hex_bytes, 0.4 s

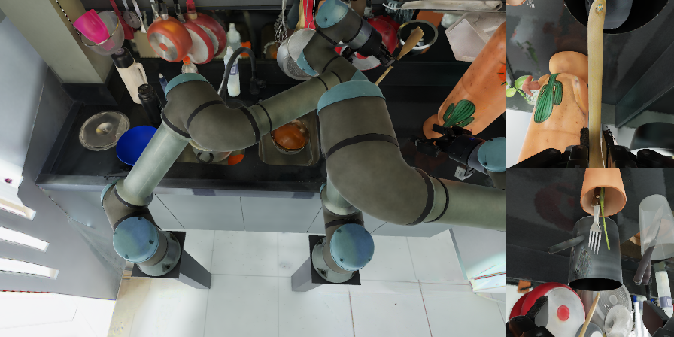R 528 709 509, -37 50 78, -90 1 -43, 87. L 450 620 735, 82 57 8, -15 9 98, 15. Camera 972, -1 88 47, 100 2 0

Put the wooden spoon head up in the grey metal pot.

80080080080080080000090382587E82E7EC7BFFF8
